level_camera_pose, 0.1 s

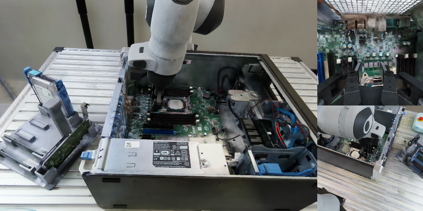R 11 407 430, -10 99 14, 1 -14 99, 35. Camera 459, 4 70 71, 100 -5 0
R503602358490599514501486599035

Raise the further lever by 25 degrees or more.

R503603358490599514501486599035
